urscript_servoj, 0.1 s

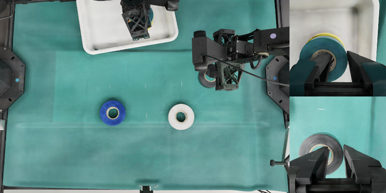R joints -5 -14 45 1 44 -6, 21 -176 75, 0 25 -97, 100 1 0, 21. L joints 21 22 4 -5 51 16, 165 13 48, 2 -24 -97, -99 -14 1, 23. Camera -159 15 769, 14 -1 -99, 0 -100 1
servoj([-0.0796, -0.2512, 0.7902, 0.0190, 0.7618, -0.1061]) # right
rq_move(174) # right
servoj([0.3697, 0.3792, 0.0680, -0.0890, 0.8818, 0.2857]) # left
rq_move(167) # left

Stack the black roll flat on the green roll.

servoj([-0.0786, -0.2466, 0.7772, 0.0235, 0.7601, -0.1098]) # right
rq_move(229) # right
servoj([0.3762, 0.3815, 0.0858, -0.0948, 0.8559, 0.2983]) # left
rq_move(221) # left
